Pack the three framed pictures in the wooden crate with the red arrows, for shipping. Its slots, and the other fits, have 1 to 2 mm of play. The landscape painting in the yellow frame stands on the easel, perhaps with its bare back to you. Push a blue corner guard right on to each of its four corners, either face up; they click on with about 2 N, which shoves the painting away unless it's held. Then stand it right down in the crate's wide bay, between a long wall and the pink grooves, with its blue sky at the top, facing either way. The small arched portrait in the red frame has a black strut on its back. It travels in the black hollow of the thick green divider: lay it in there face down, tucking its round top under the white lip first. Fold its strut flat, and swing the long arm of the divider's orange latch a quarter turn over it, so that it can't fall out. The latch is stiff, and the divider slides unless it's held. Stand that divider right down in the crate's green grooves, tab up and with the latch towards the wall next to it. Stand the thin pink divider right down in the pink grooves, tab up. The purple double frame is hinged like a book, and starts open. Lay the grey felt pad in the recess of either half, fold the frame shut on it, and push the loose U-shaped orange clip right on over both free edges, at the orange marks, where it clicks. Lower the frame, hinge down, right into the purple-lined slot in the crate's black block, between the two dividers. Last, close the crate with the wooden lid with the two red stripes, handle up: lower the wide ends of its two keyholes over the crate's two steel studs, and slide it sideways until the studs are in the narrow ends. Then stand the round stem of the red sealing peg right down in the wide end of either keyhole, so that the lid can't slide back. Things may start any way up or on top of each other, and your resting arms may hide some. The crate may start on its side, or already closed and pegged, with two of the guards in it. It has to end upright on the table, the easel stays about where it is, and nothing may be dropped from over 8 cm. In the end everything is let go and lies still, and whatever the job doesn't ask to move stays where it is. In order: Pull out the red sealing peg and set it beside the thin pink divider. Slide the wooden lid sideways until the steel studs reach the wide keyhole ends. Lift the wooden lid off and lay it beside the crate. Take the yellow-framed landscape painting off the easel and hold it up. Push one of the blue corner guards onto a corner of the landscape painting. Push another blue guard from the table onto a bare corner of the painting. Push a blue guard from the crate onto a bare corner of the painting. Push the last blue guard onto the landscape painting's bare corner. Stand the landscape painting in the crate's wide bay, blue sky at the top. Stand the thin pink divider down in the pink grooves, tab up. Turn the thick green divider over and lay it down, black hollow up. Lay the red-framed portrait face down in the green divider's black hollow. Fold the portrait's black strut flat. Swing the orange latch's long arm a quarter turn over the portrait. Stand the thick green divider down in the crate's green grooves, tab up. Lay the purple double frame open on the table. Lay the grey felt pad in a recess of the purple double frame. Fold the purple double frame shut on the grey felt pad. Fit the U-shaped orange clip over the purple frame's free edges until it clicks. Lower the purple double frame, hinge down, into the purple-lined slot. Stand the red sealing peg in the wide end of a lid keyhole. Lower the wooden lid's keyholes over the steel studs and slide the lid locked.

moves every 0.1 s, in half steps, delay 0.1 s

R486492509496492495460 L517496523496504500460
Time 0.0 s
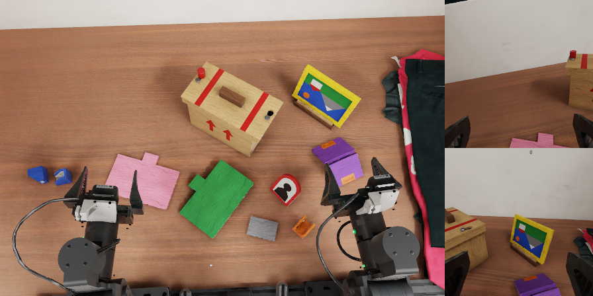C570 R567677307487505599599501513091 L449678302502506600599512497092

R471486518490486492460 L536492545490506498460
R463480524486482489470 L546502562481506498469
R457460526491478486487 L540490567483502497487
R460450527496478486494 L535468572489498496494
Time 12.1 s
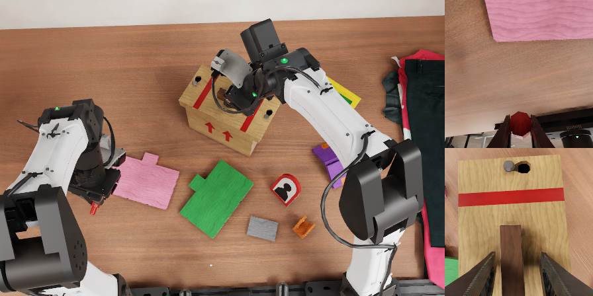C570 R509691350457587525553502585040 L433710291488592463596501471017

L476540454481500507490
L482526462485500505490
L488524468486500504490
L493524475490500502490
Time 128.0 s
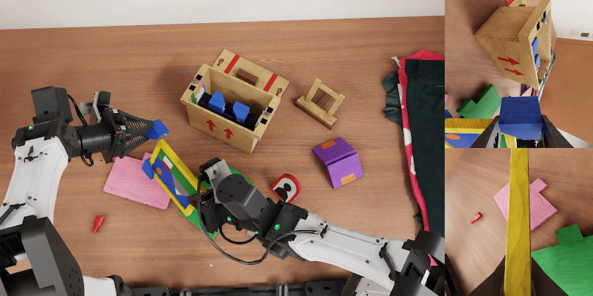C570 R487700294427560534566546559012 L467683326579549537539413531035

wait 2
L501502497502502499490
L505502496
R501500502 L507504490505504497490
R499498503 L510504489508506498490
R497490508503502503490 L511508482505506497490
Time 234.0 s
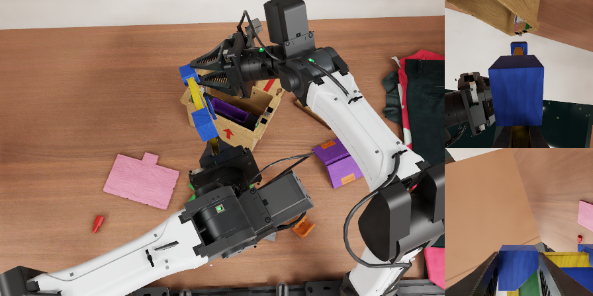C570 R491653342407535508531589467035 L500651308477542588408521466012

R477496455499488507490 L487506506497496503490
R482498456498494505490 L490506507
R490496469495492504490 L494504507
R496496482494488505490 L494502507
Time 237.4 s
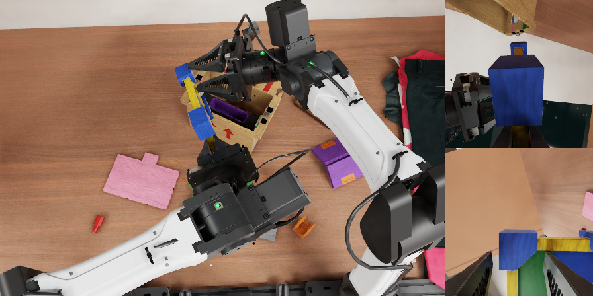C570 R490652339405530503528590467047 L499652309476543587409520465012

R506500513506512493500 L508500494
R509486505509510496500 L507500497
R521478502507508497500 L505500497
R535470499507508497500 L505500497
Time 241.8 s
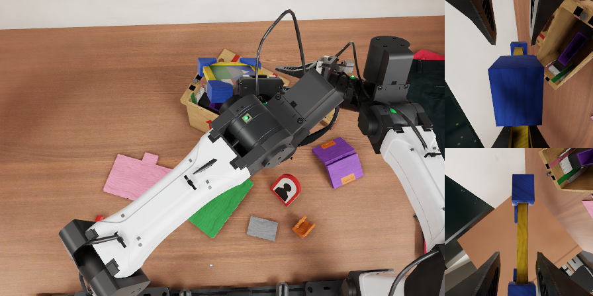C570 R528654340411526538495577436033 L514645329486562577495577437012

hold
hold
R488504503
R481508507
R482510508
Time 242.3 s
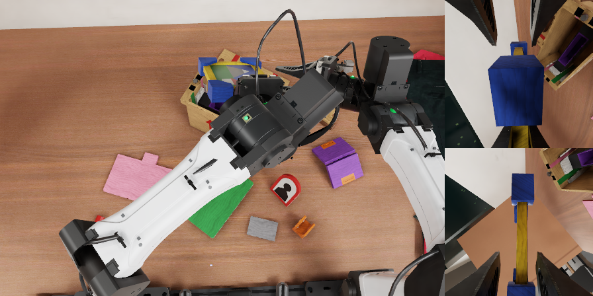C570 R528654340411526539495578437033 L514645329486562577495578437012

R480516509
R483516510494504501500
R481514511494504501500
R481514511494504501500
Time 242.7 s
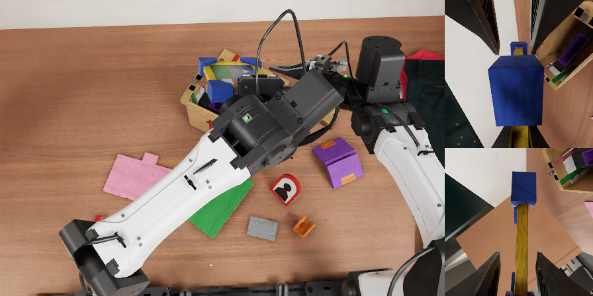C570 R525655341411525538495578438033 L514645329486562577495578437012

R486512509494502501500
R486512509494502501500
R486512509
R488510508
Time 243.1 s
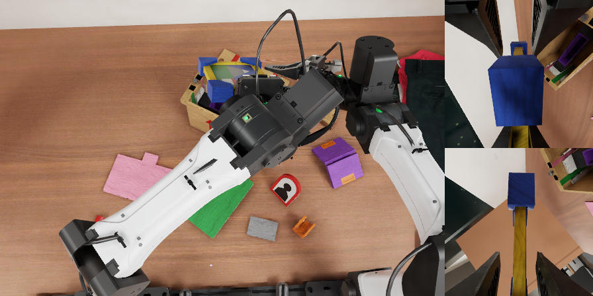C570 R523656342411525538495578437033 L514645329486562577495578437012

R492508506
R494506505
R495506504
R495506504
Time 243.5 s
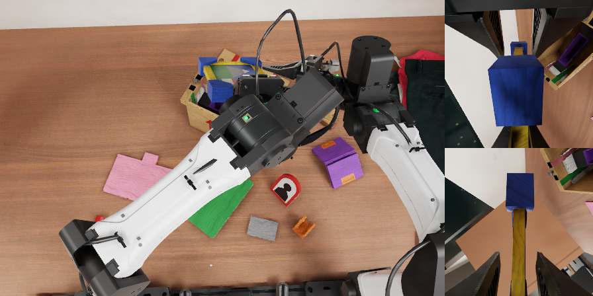C570 R523656342411526538495577437033 L514645329486562577495578437012

R495506504
R495506504
R499504503
R501500502
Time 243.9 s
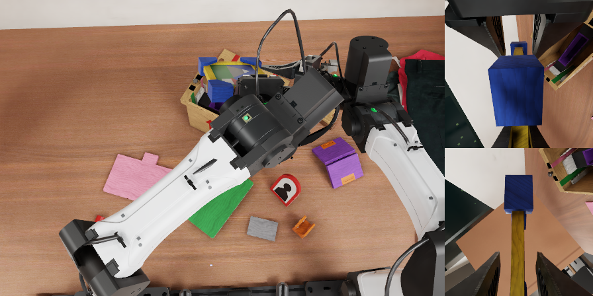C570 R522657342411526538495577436033 L514645329486562577495578437012

R500500500
hold
R498498501
R497498499
R495498498
R495498498
R496498500
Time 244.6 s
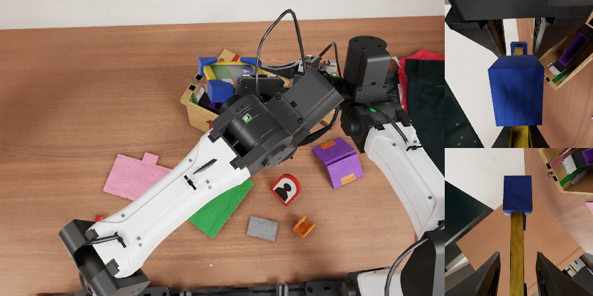C570 R522657343411526539494576436033 L514645329486562577495578437012

hold
R500498500500500500468
R500498500502500499468
R500498500500500500490
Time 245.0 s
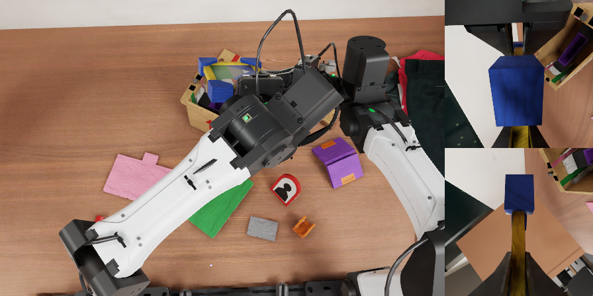C570 R521657343412526539494577436011 L514645329486562577494577437012

R500498500500500500490
R500498500500500500490
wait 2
L500500500500500500526
L500500500500500500526
L499502498500500500518
R499496498 L498506496
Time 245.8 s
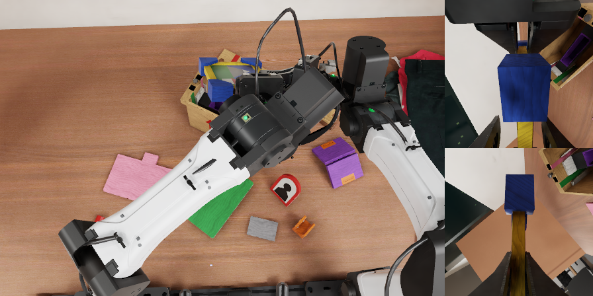C570 R521657343412526539494576436011 L514644330486561578495578438036

R499496498 L498508496
R499496498 L498508496
R499496498 L505508491
R499496498 L511506486499504503500
R499496498 L513500481
R499496498 L511494475
R499496498 L511482466
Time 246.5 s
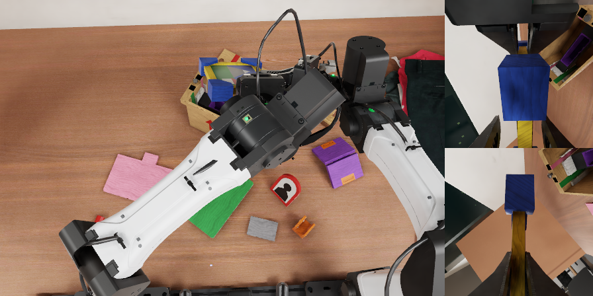C570 R521657343412527539494576436011 L514644329486561578494578438036

R499496498 L513468461
R497484499505498502490 L514464465502500495500
R496472502507496501490 L516472468502500495500
R495470504514494498490 L489470476500492487520
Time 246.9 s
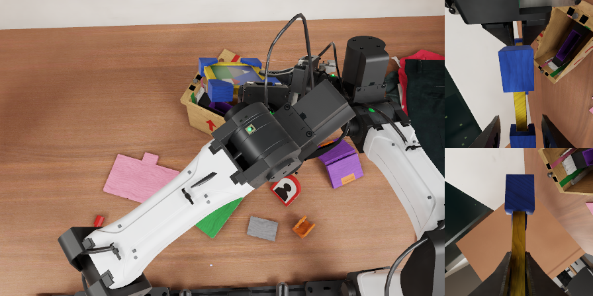C570 R521657343412526539494576435011 L515640323486561578492578437036

R494466507521490493490 L463464477500484480520
R495468509524490491490 L458462482501484478509
R493470510534484487490 L446460474498480468500
R492472510540480482490 L429458465493474461500
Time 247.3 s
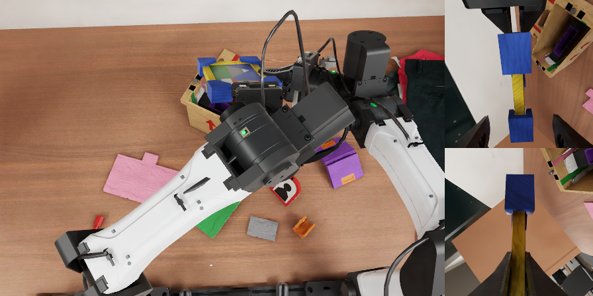C570 R521655343411528536499578437012 L511637320484563576498577436056

R492472512537482485490 L441462468495478465500
R492470512544480482490 L444480469494476463500
R492470510545478479490 L438508467489474466500
R492472510541480483490 L449518471486478475500
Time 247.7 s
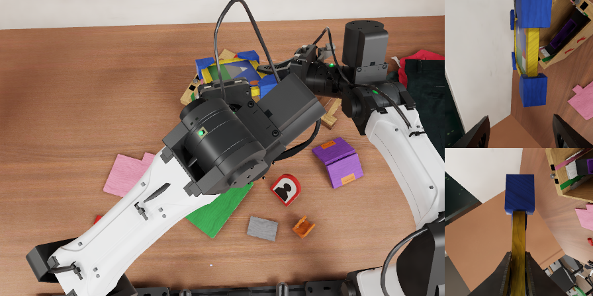C570 R520654343411532532511584446012 L501633316484567572517574435056

R491474515546480481490 L449526471487478471500
R493478514549478477490 L447532472486474465500
R492478517552474474490 L435544473483470459500
R491476519555474472490 L436550470484470457500
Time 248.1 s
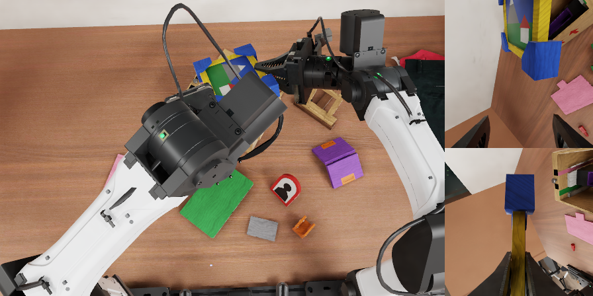C570 R519653344411537527525588460012 L491637313484573566535567435056

R494478520548480480490 L460540475488480468500
R495482518546480481490 L469550477487482471500
R497486517543480478490 L468564484486480469500
R495486518539482480490 L466562483485482472500
